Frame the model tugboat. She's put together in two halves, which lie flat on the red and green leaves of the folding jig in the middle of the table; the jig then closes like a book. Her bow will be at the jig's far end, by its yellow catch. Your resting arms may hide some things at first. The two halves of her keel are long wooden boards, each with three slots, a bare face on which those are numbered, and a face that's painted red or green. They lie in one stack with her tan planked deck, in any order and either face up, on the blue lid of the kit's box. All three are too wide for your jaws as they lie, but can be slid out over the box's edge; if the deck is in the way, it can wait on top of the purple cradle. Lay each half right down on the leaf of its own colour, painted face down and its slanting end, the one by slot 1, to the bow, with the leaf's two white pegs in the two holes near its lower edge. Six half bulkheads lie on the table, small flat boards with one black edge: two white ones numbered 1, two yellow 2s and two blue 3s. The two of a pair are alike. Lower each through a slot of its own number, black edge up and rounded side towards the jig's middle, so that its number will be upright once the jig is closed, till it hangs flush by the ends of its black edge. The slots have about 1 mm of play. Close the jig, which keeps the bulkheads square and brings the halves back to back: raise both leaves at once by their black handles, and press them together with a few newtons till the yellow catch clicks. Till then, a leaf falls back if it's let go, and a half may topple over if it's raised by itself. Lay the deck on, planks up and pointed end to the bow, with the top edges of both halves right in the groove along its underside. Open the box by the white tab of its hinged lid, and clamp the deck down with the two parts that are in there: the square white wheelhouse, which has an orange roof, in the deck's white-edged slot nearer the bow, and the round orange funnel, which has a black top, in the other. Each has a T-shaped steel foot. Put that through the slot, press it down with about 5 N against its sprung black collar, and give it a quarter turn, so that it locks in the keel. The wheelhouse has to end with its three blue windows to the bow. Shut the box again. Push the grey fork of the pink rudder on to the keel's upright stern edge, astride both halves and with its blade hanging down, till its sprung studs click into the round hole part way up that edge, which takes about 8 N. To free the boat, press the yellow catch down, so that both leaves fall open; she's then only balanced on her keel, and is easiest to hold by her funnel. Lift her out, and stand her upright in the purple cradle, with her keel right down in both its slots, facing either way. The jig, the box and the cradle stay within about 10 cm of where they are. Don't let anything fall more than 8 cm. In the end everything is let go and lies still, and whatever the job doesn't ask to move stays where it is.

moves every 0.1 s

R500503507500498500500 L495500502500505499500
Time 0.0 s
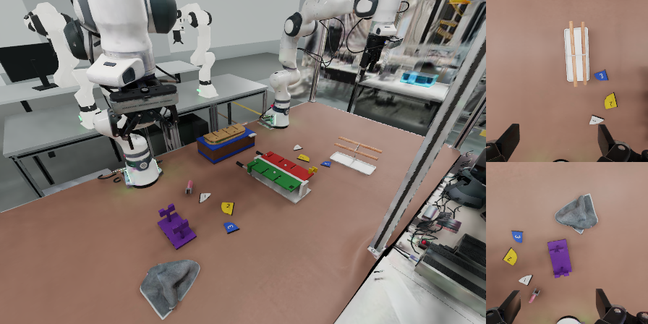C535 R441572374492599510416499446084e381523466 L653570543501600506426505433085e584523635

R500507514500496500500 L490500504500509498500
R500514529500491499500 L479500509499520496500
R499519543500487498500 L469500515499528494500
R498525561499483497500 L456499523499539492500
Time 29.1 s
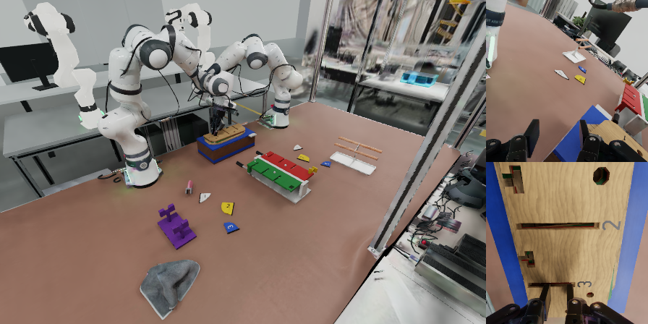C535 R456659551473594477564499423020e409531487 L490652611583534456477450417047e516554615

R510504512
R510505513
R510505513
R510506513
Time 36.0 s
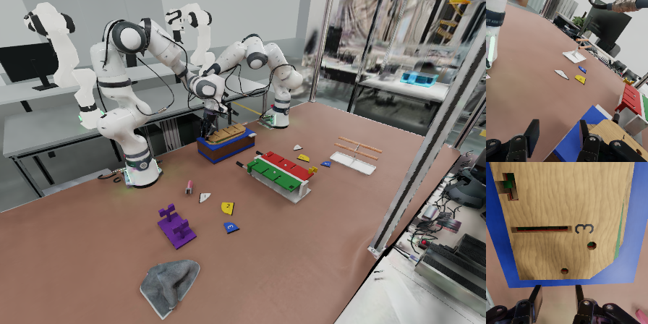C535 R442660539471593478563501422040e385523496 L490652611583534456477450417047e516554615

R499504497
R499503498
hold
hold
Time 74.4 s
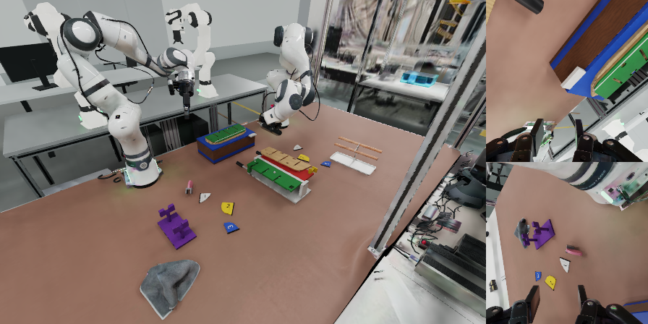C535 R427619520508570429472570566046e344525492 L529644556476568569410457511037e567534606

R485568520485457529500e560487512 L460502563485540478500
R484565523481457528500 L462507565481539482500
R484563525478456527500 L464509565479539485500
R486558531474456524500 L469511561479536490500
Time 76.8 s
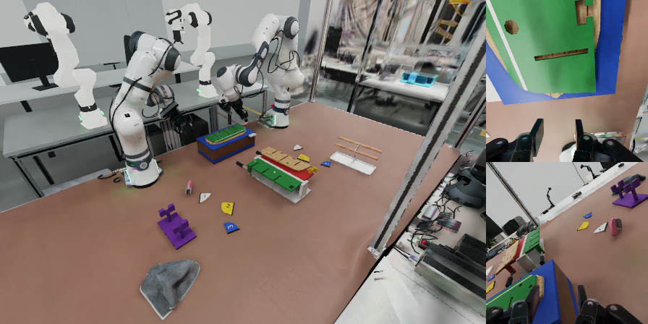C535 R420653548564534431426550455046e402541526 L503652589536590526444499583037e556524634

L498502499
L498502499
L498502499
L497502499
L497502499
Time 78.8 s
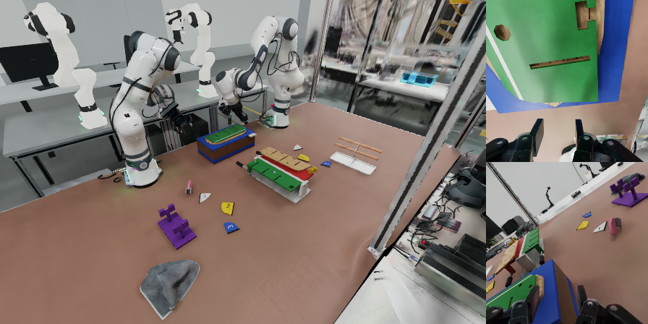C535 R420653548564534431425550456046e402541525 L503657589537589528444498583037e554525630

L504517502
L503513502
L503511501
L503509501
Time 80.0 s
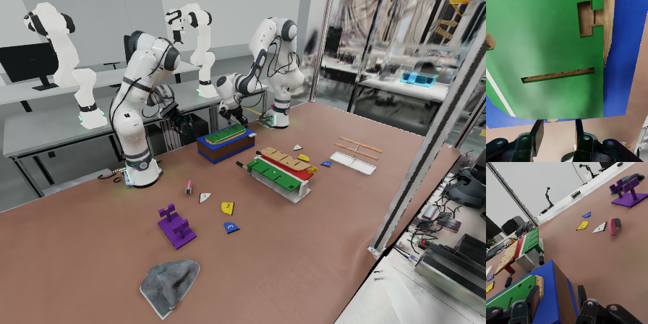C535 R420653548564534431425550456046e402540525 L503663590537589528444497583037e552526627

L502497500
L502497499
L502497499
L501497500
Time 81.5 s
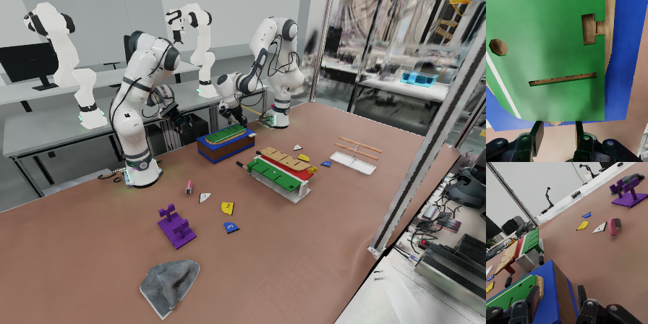C535 R420653548564534431425550456046e402540525 L501662587533591524444498583037e553526628

L485503488495500505500
L484503487495500505500
L485502487495500505500
L485502487495500505500
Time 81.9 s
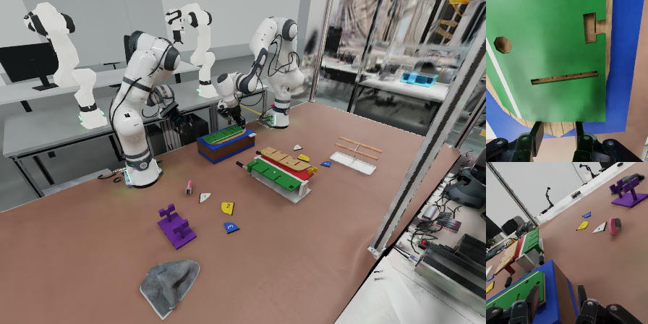C535 R420653548564534431425550456046e402540525 L498663584529594520444499583037e553526628

L485502487495500505500
L484502487495500505500
L484502487495500505500
L484501488495499505500
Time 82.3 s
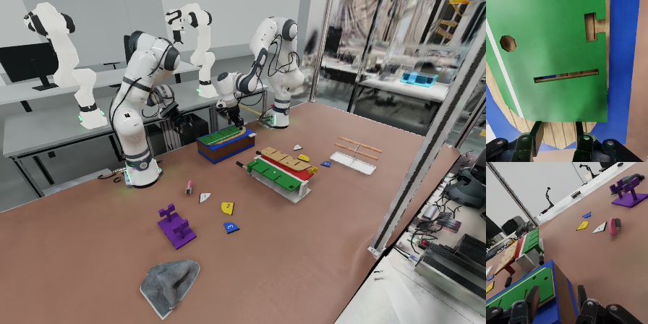C535 R420653548564534431425550456046e402540525 L494663581524596516444500583037e553526628

L484501488495499505500
L485501488495499505500
L485501487495499505500
L486501488495499505500
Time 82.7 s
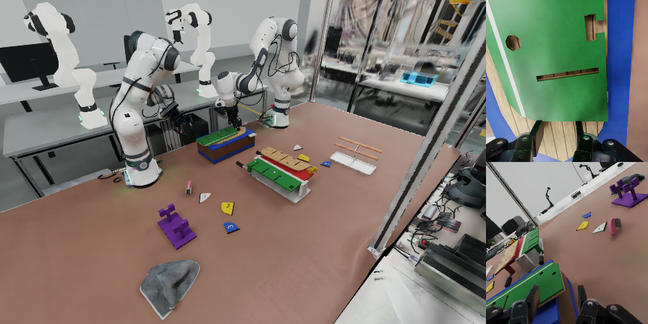C535 R420653548564534431425550456046e402540525 L490663577519598512444501583037e553526628

L486501489496499504500
L490501493497500503500
L493501496
L495502497
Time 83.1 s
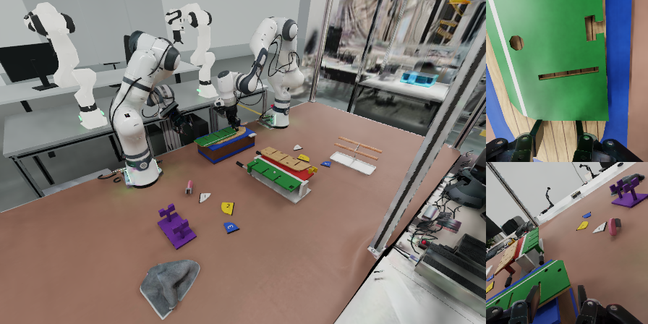C535 R420653548564534431425550456046e402540525 L488662575516598509444501583037e553526628

L496502498
L497502498
L497502499
L498502499
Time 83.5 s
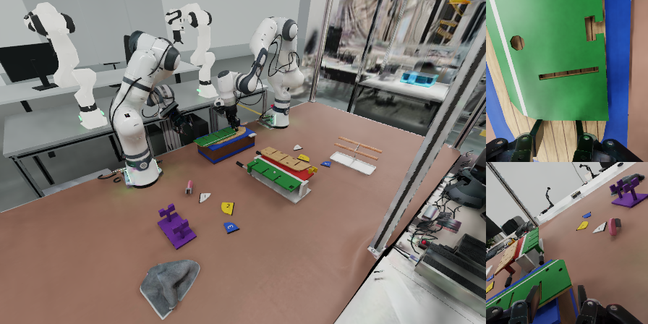C535 R420653548564534431425550456046e402540525 L487662575516598508444502583037e553526628

L498502500
L499502500
L499502500
L499502500
L499502500
L499502500
hold
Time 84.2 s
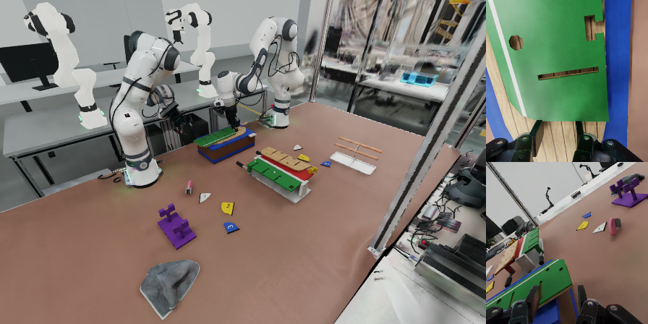C535 R420653548564534431425550456046e402540525 L487663575516598508444502583037e553526628

hold
hold
hold
hold
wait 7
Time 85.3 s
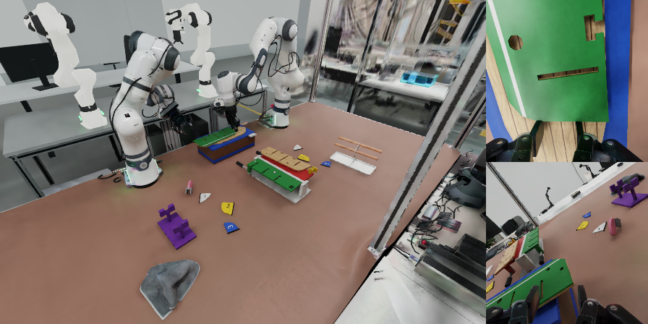C535 R420653548564534431425550456046e402540526 L487663575515598508444502583037e553526628

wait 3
R501502499503501495500 L502492501
R502504498505502489500 L503485502
R504507497509504480500 L508473499500499500540
R505510497512504474500 L514462497499499501540
R505512497513504470500 L527458488497499504540
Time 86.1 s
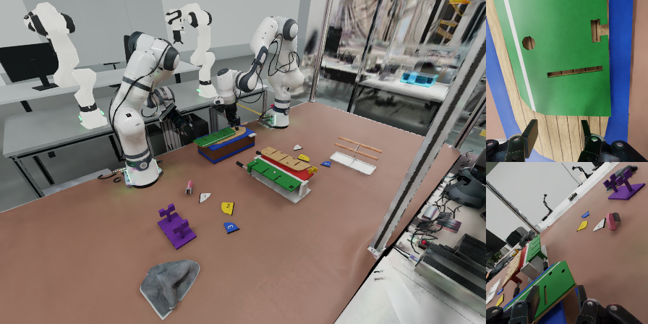C535 R421654547565530430433565465046e401541528 L488658572516598507443503582056e554525630

R505515498514504468500 L537458481496499506536
R506518499514504467500 L552461472495498509524
R507521500513504466500 L563465467494497512512
R508522501513504466500 L569467462493497514500
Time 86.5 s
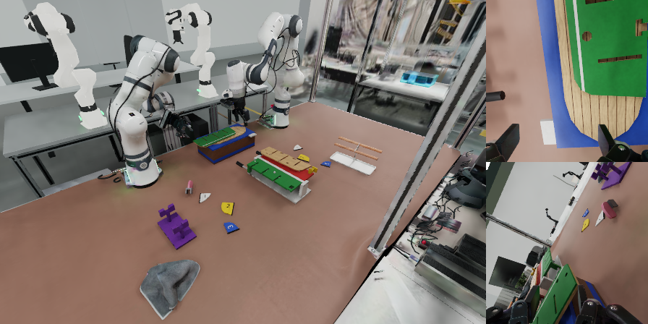C535 R422656545568519429456588480046e399546534 L501647560510599501442505581086e561522638

R508523501513504467500 L569468459492497515500
R508523501512504468500 L568468458491497516500
R507522501512503468500 L564469458491497516500
R506519501509502473500 L562469457490497516500
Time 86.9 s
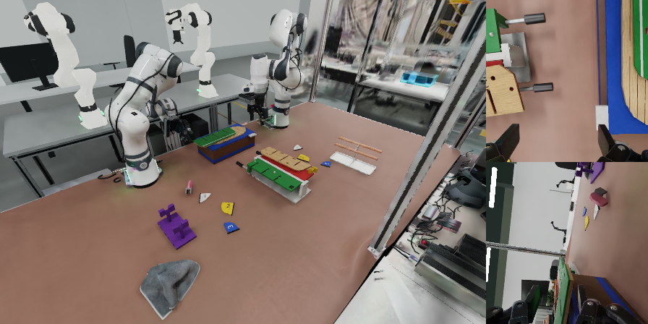C535 R424659544567508426484599495046e400553541 L522638543499600492438505578086e568521646

R505517502507501478500 L560469457490497516500
R503513502504499486500 L559469456490497517500
R502510502501498491500 L558469455490497517500
R506508496500498494500e512515505 L557468452490497517500
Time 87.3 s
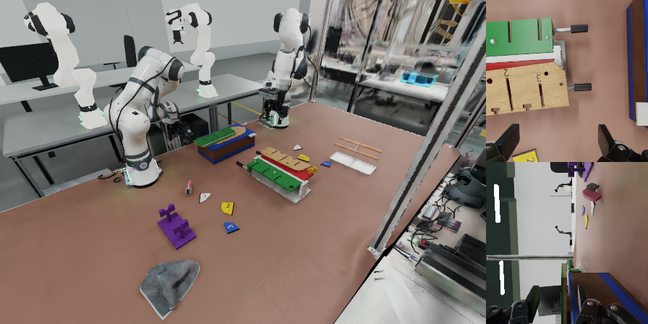C535 R425661544566503425496600501046e400557544 L543629529486598483435504576086e572520648

R511507490499498495500 L556466449490497516500
R517508483499498496500 L550468450491498515500
R523510477499497497500 L545473452492498514500
R523510475499497497500 L535480458494499512500
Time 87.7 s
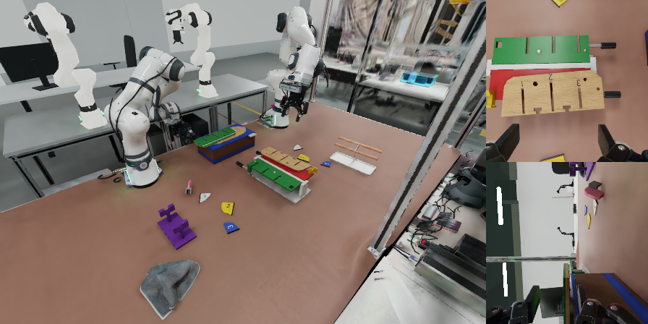C535 R428661542565501424498600500046e402557543 L561620515476593473431503573086e575521646

R521510475500496498500 L528485464495499511500
R514510481501496499500 L518489472497500509500
R508509487501495499500 L511492478497501508500
R504507492501495499500 L504494486498501506500
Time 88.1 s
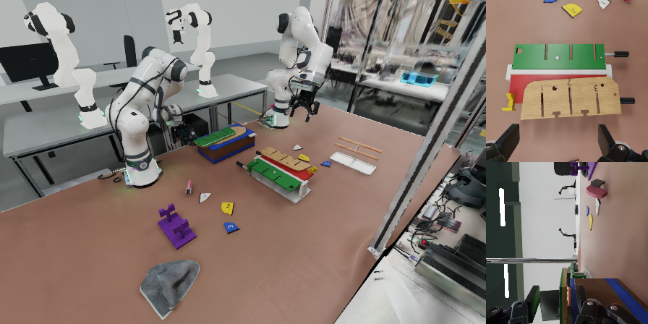C535 R432661537565500424498600499046e405557542 L568617508472591470430502572086e576521641

R503507495502495499500 L499496492499501505500
R503507496502495499500 L496497496499501505500
R503507496502495499500 L495498498499501505500
R502505495501496499500 L495498498499501505500
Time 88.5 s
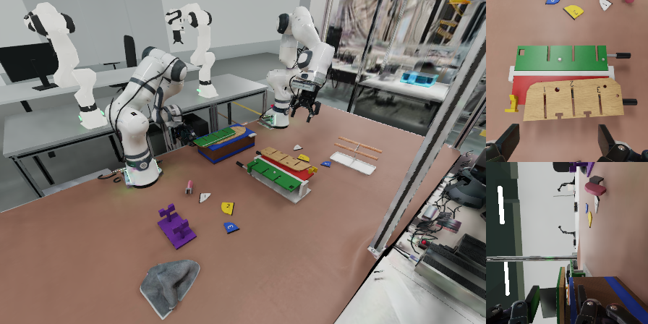C535 R432662537567500425499600499046e405557542 L569616506471591469430502572086e576521639

R501504496 L496498498499501505500
R501502498 L497498499499501504500
R500502500 L498499499
L498500499
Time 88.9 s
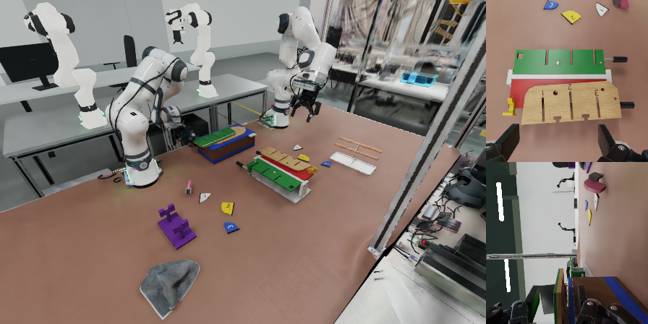C535 R433663536568500427499600500046e405557541 L568616506468590469431500572086e576521639

L498500499
L498500499
L498500499
hold
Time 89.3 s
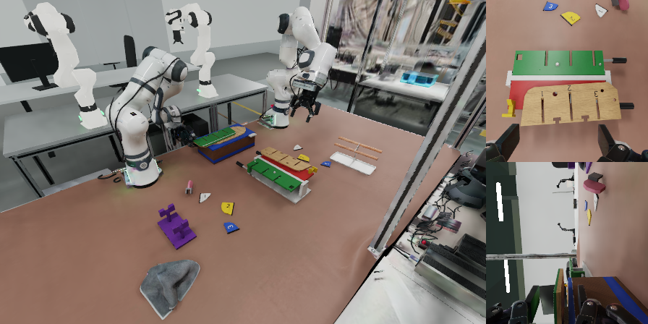C535 R433663536568501427499600500046e405557541 L568616506468589469431500572086e576521639

hold
hold
hold
R500501501500500500460
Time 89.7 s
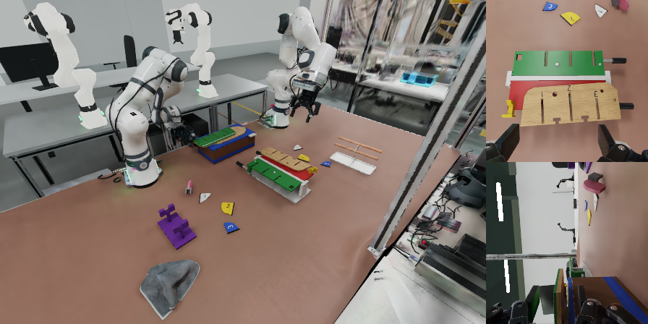C535 R433663536568501427499600500045e405557541 L568616506468589469431500572086e576521639

R500501501500500500460
R500501501500500500460
R500501501500500500471
R500501501500500500486
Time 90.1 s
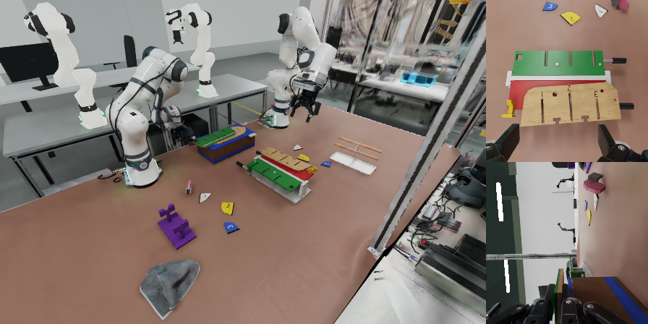C535 R433663536568501427499600500009e405557541 L568616506468589469431500572086e576521639

R500501501500500500491
R500501501500500500491
R500501501500500500491
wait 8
R500493501
R500484500
R500473501501501499491
R500461501502503499491
R503451504509509495491
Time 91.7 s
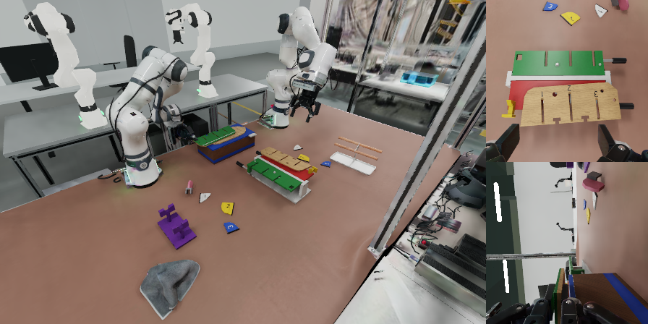C535 R432661538568502427500600503009e405556540 L568616506468589469431500572086e576521639

R505443505515516492491
R505436508524525488491
R505432512532532485491
R506430517537535482491
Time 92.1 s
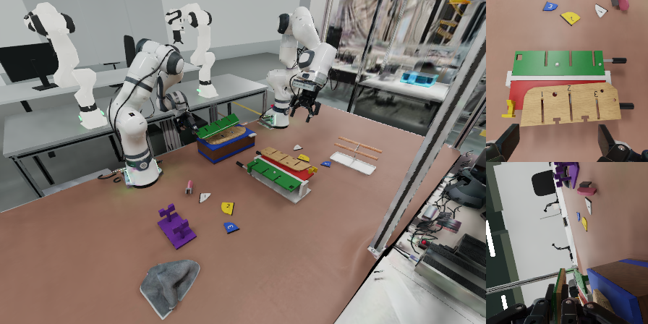C535 R435648543552513415514596523009e403546532 L568616506468589469431500572086e576521639

R504430519540537482491
R502431521540537482491
R500432522540537482491
R498432522539536482491
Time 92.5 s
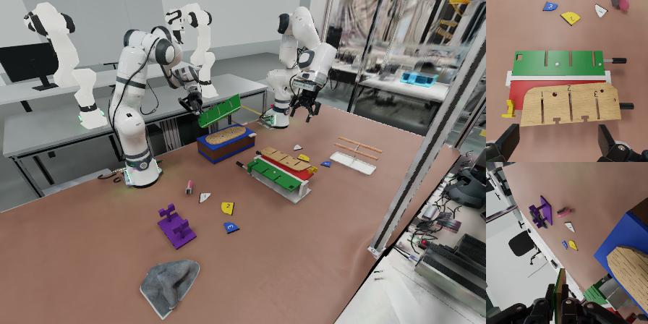C535 R438630552525541412543576548009e397535520 L568616506468589469431500572086e576521639

R498431523538536483491
R498430521537536484491
R498428521537536484491
R498426518536536485491
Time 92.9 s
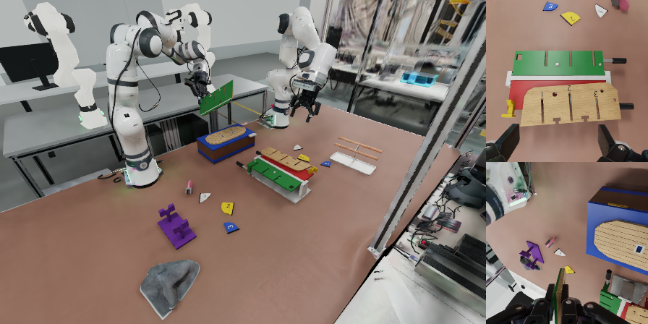C535 R440611560505569428572548551009e389527509 L568616506468589469431500572086e576521639

R497425517535537485491
R497424513534538486491
R497425511533540487491
R498427505532543489491
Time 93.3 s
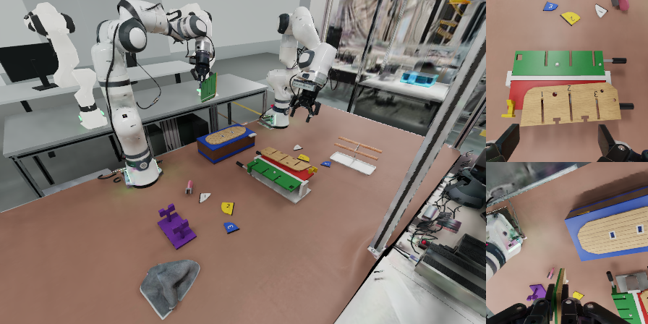C535 R442591565494589454593522529009e380523500 L568616506468589469431500572085e576521639

R499430500531545491491
R502440492528549494491
R504448486526553497491
R507466478522557502491
